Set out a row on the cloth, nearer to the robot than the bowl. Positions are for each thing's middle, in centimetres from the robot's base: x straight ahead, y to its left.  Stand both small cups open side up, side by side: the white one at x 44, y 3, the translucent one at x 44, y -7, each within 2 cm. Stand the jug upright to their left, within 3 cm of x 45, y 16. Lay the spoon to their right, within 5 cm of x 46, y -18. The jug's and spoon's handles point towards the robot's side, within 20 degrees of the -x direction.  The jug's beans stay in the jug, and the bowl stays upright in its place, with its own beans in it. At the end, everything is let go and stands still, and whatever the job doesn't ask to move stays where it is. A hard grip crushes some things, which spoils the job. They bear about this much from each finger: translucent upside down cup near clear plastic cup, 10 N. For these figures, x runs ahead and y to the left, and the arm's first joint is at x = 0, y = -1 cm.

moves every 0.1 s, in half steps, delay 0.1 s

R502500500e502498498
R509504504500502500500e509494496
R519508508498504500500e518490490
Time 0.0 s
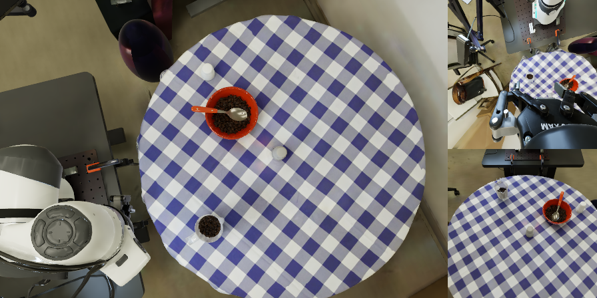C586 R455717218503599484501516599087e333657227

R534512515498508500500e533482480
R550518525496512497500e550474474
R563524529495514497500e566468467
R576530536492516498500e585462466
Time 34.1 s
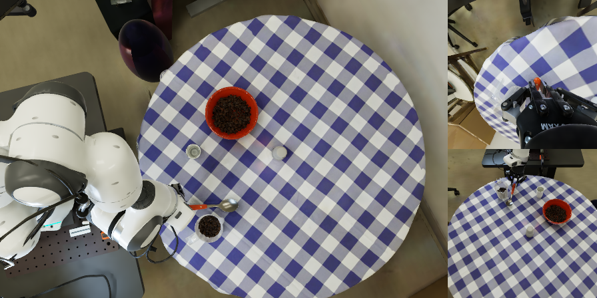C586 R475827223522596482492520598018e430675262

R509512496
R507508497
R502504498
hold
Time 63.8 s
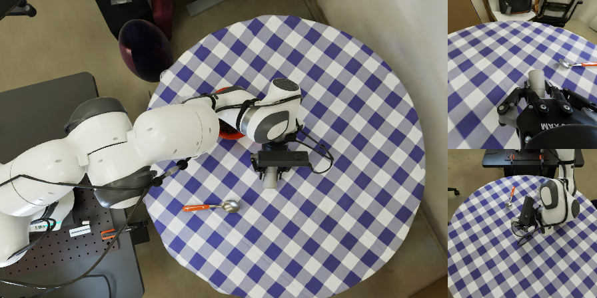C586 R539822244497570429400497501040e448705260

R528514492479498492500
R528504493487498491500
R526492493492500490500
R524484495492500490500
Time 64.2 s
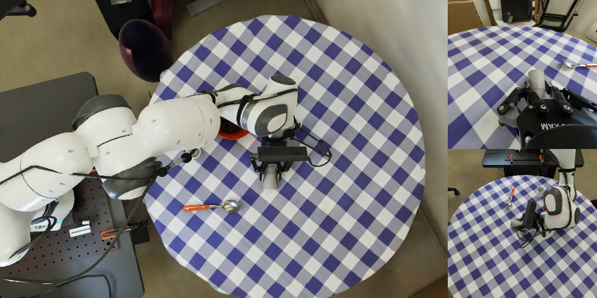C586 R539826243498564423400497500040e449713263

R521482496494500491500
R517484497493500493500
R515486497493500493500
R513490498493500493524
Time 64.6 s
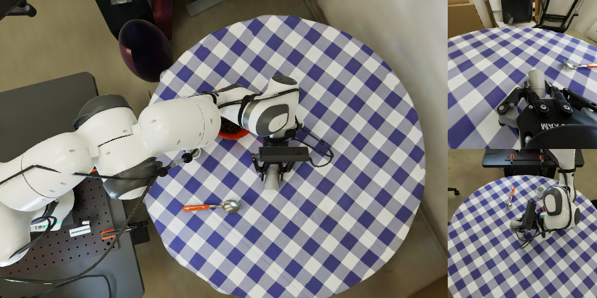C586 R541825243499563423400498500040e449713263

R508494500495498495524
R504496501502498498520
R502496500508500500511
R500490500522500501500
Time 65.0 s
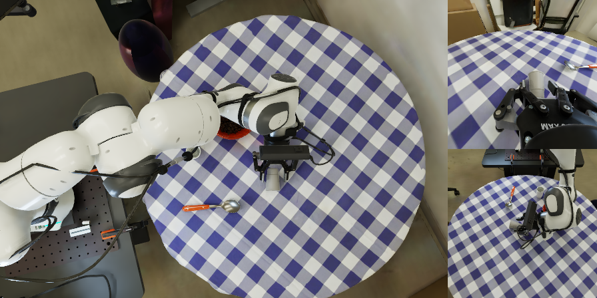C586 R542824243501562421400500500064e449713263

R500486502537500499500
R496488501553500503500
R485488503562500505500
R476488505568500508500
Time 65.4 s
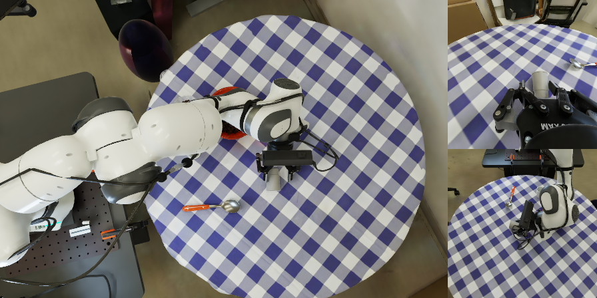C586 R545824243503571429400503500064e450709260

R471490510568498506500
R469490514568496506500
R468490518566496505500
R469488520567496503500
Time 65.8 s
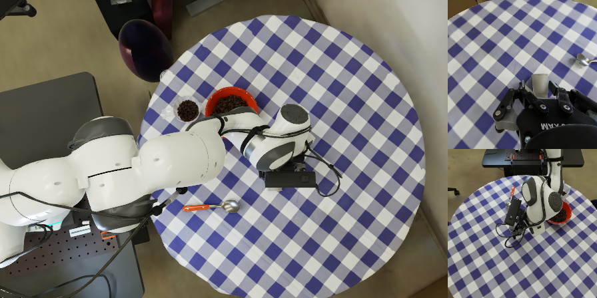C586 R545825242501590456400502502064e450698246

R473486521567496502500
R475484521565494501500
R479482520564494499500
R481480521564494499500
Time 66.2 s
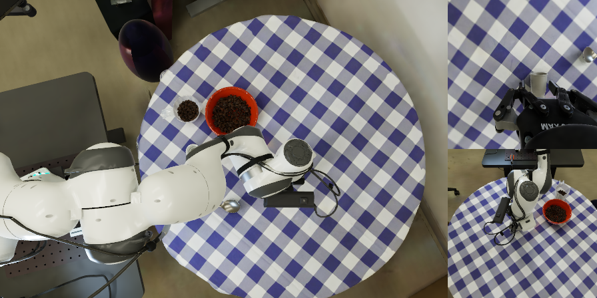C586 R544826243499599485400499502064e450694232

R483478521564494497500
R486478520562494496500
R490478518562494494500
R496482520563496492500
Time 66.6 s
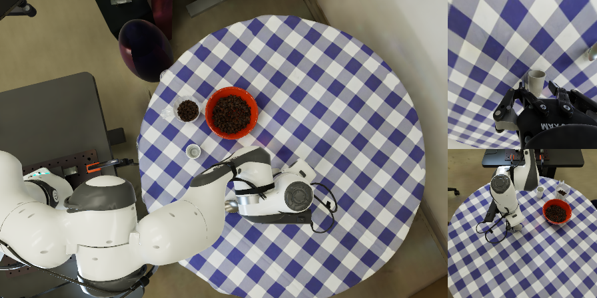C586 R542825243497599514400497502064e449694217

R500486520563496492500
R504492519561498490500
R504496519561498492500
R506498520559498492500
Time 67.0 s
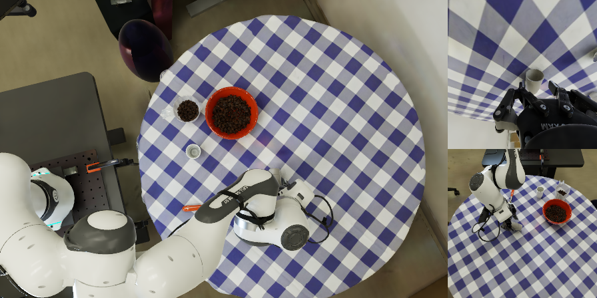C586 R541826244498591541400497502064e447699203

R510496518555496493500
R517496518542496492500
R519494516533498490500
R519488518522498490500e495534473
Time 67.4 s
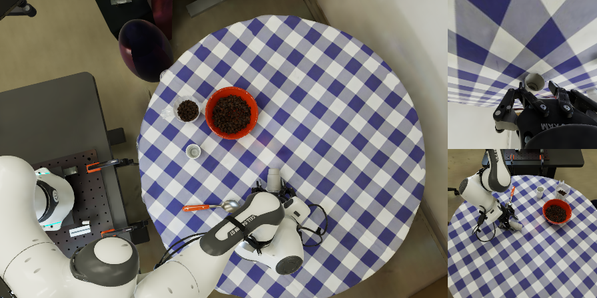C586 R540829244498580559400497501064e446707194

R517482518514498491500
R513476515510496492500
R512476511507496493500
R509476508506496493500
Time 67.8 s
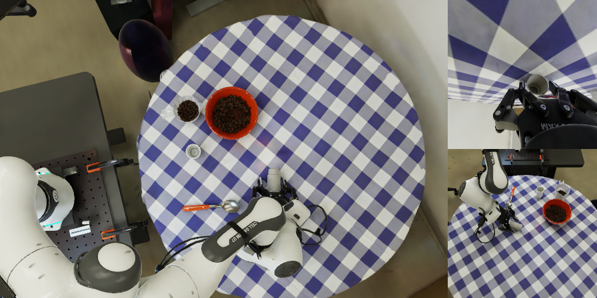C586 R541830246499578563400497502064e446710192

R509476504506496493500
R505480503503496495500
R502486500
R500492500
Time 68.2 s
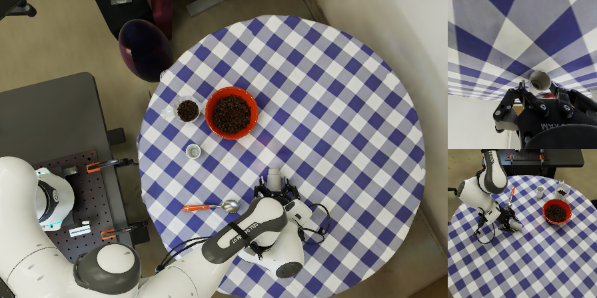C586 R542828246500577564400500500064e446710191

R498496502
R498498502
hold
hold
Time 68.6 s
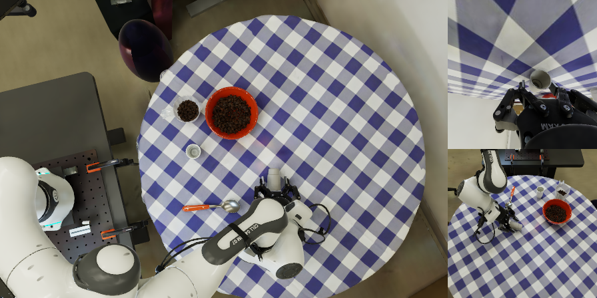C586 R542827247500576564400500499064e445710191

hold
hold
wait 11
R500502498500502500476
R500502498500502500476
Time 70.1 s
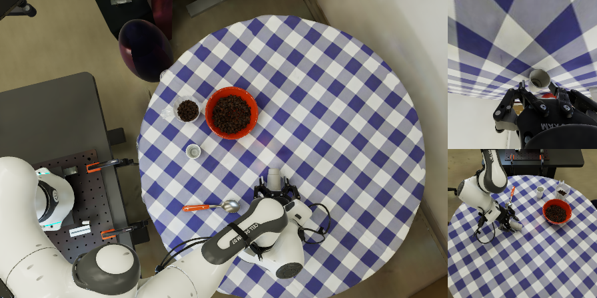C586 R542827247500577564400500499060e445710191

R500502498500502500480
R500500498500500500490
R502492500
R502482500
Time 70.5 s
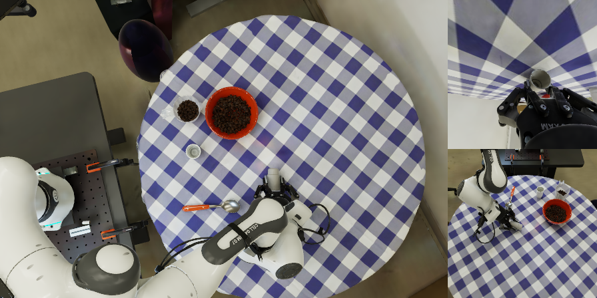C586 R542827246500577564400500500040e445709191

R500474500
R500468502
R498474502
R495482503
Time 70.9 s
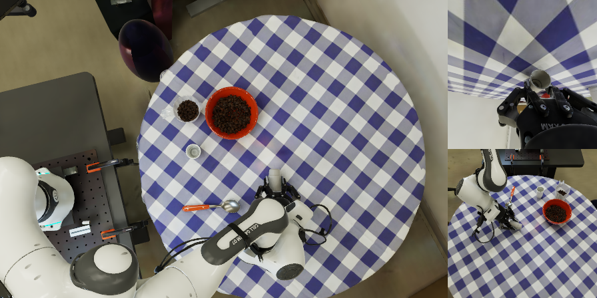C586 R543824246501577564400501499040e445708191

R495488505
R495494505
R495496503
R497496504
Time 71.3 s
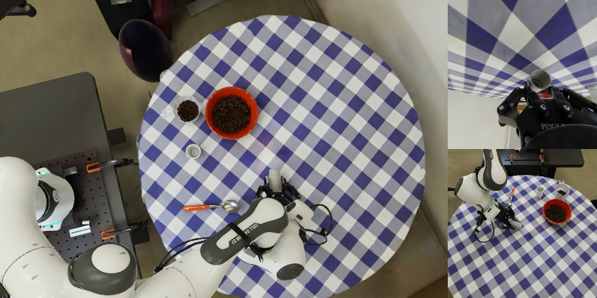C586 R542823246500577563400501499040e445707192

R498494502
R500494502
R500496500
hold
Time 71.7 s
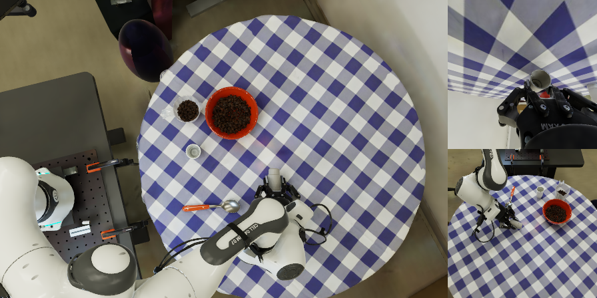C586 R542823246500577564400500499040e445707191

hold
hold
hold
R502504502
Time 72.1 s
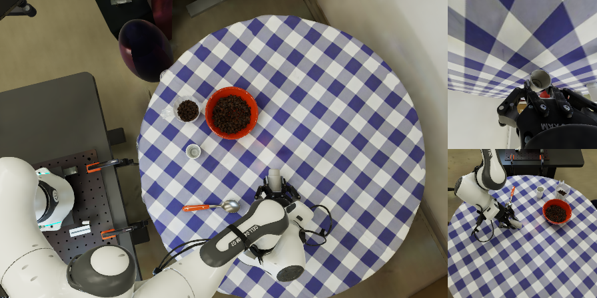C586 R542822246500576564400500500040e444706191

R502504502
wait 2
R492496500496504501500
R482488498493506503500
R468488496482514510500
R455488491472520517500
R444488484461524521500
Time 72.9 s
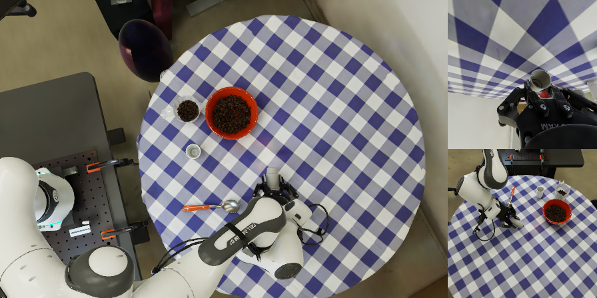C586 R539822248499578563400495505040e444703192

R437492479454526523500
R435492478450528524500
R437490477448528526500
R438488475448528526500
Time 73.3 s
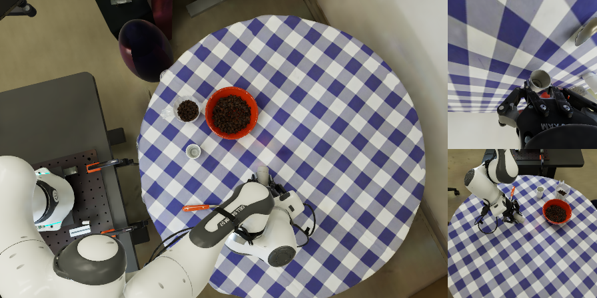C586 R530822248494587548404482520040e443693199

R440486473450530524500
R442486474450530522500
R441486471452530523500
R440484473452530525500
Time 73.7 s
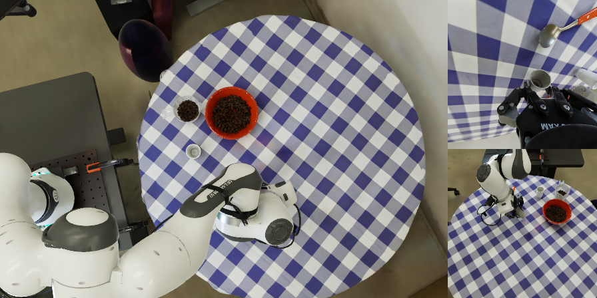C586 R522823247486595530411475539040e442684210

R440484475452530525500
R442482476454530525500
R443480478454528525500
R445480479454528525500
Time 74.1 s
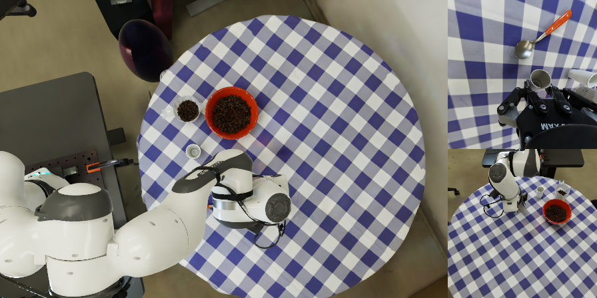C586 R512823245475596512423472557040e442680220

R447482479454530525500
R449482481454530523500
R453482482456530524500
R457482483456528524500
